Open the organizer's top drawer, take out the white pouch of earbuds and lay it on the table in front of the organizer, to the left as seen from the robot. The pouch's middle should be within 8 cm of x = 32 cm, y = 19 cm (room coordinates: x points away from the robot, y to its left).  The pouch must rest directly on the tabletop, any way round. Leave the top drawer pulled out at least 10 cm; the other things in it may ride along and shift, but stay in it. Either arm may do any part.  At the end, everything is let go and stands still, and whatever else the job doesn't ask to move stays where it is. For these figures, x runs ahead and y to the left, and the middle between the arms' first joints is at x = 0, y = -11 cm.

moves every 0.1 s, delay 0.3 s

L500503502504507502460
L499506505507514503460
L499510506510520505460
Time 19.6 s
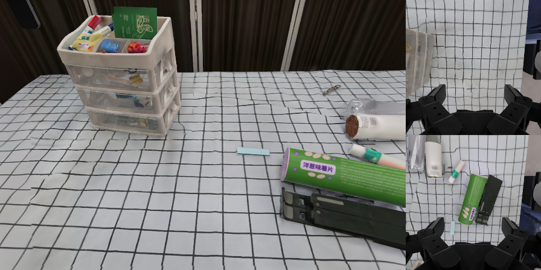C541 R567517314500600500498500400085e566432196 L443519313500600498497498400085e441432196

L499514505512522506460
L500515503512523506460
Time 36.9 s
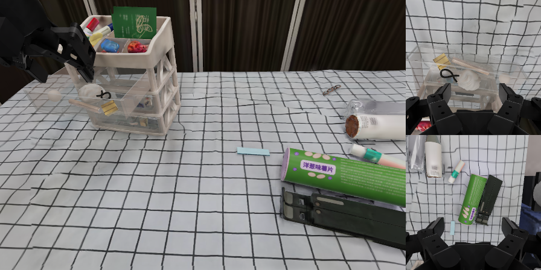C541 R567517314500600500498500400085e566432196 L440543340497590543400497499070e449426245

L500531516497501498500e507511536
L500530511497501499500e508510531
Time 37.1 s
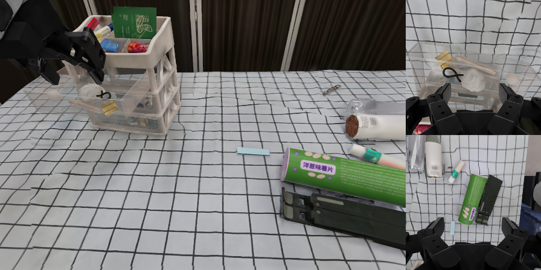C541 R567517314500600500498500400085e566432196 L440545343498591542400498499070e448426250

L497528506497501501500e509509526
L494526502497501502460e511507521
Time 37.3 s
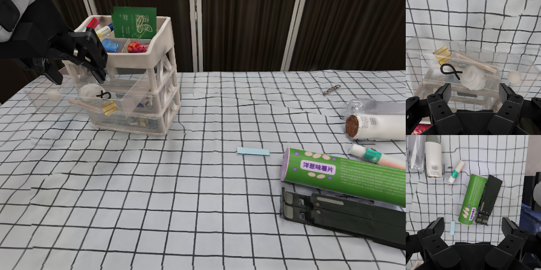C541 R567517314500600500498500400085e566432196 L441546345500591542400500499070e447427252

L493522498497501503460
L494518496497501504460
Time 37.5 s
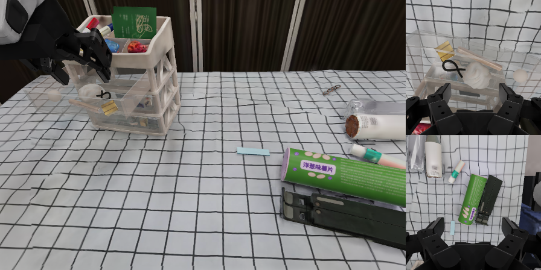C541 R567517314500600500498500400085e566432196 L442548347502591542400503499070e447428255

L496516494497501504468
L497516493497501504478
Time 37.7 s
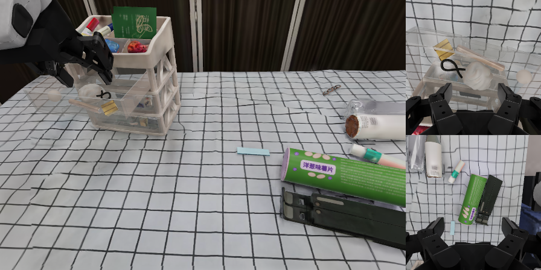C541 R567517314500600500498500400085e566432196 L441549348503591542400503499057e447428257

L497516493497501504487
L496516491497500504488
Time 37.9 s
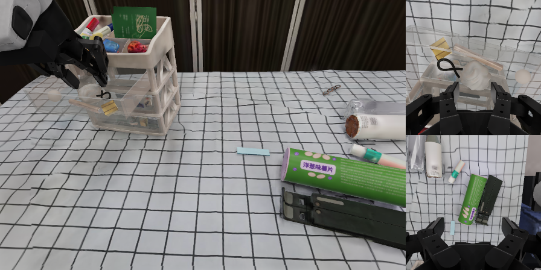C541 R567517314500600500498500400085e566432196 L441549349503591542400503499038e447428257

L496517490497500504489
L496519487496500504500
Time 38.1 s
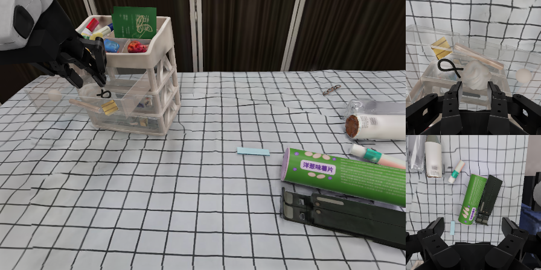C541 R567517314500600500498500400085e566432196 L441549349503591542400503500036e447428257

L496520487496500504500
L496520487496500504500
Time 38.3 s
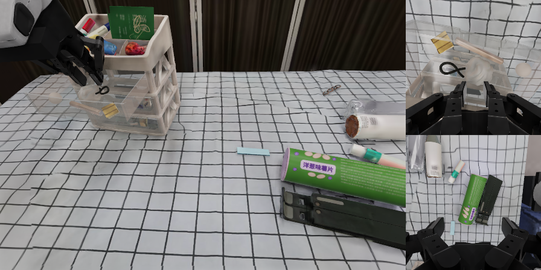C541 R567517314500600500498500400085e566432196 L441548350503590543400503500026e447428257

L496520487496500504500
L496520487496500504500
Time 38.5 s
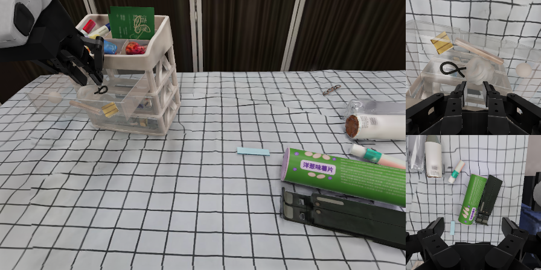C541 R567517314500600500498500400085e566432196 L441548350503590543400503500025e447428257

L496520487496500504500
L496519487496500504500
L496511487496500503500
L497502487497500503500
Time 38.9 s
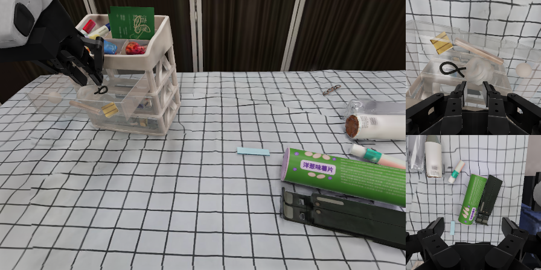C541 R567517314500600500498500400085e566432196 L441549350502590543400503500025e447428257

L496492485497500503500
L497485484497500503500
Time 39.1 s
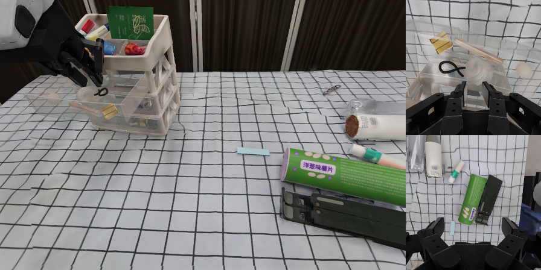C541 R567517314500600500498500400085e566432196 L441549349502591542400502500025e448428257

L499474484
L500464485e520496474
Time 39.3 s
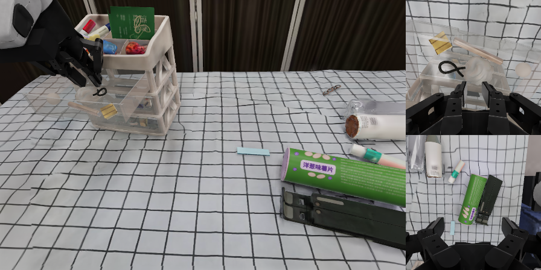C541 R567517314500600500498500400085e566432196 L439547348500591541400500500025e449428256

L501471489e518497479
L499479492e517499486
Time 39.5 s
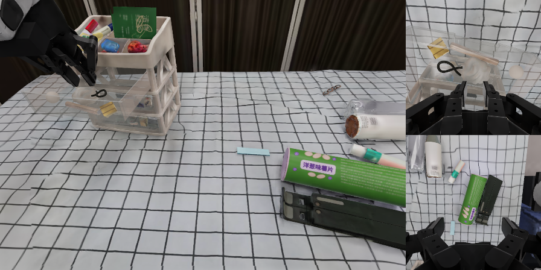C541 R567517314500600500498500400085e566432196 L439545346499592540400499500025e449428254

L498489496
L499495497
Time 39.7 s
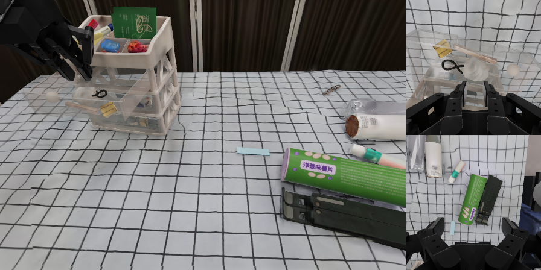C541 R567517314500600500498500400085e566432196 L440540344501592539400501499025e451427251

L501498497
L501499497
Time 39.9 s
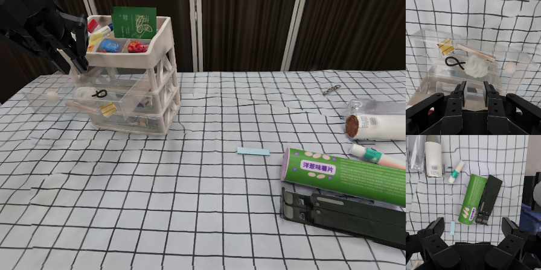C541 R567517314500600500498500400085e566432196 L439538344500592540400501499025e452427250

L501500497
L501500497
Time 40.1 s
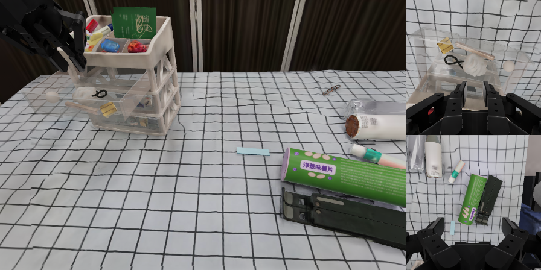C541 R567517314500600500498500400085e566432196 L439538344500592540400500499025e452427250

L501500497
L501500497
